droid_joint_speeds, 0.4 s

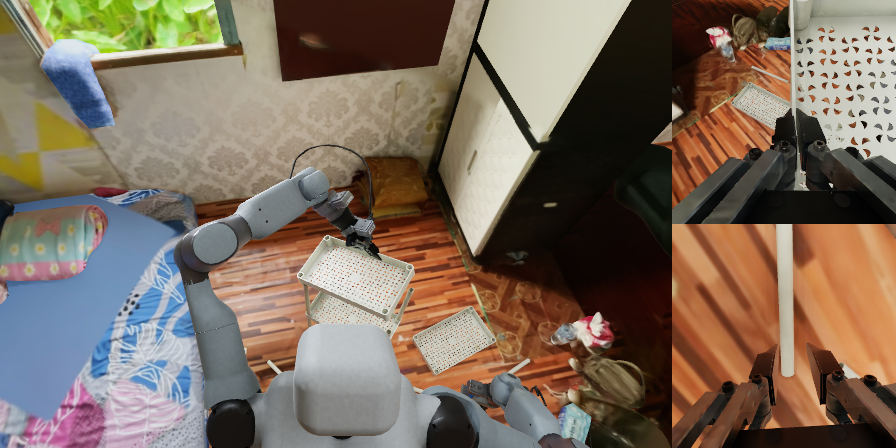R joints -102 27 22 86 -12 -7 -40, 137 -501 56, 2 6 -100, 96 -28 0, 26. L joints 125 75 -81 -70 -88 -8 73, 447 -120 607, -40 -68 -62, -86 52 -1, 3. Camera -101 27 1624, 55 -2 -84, 0 -100 2

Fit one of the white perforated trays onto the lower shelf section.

[0.00, 0.00, 0.00, 0.00, 0.00, 0.00, 0.00, 0.75, -0.01, 0.01, -0.01, -0.05, 0.00, 0.02, -0.05, 1.00]
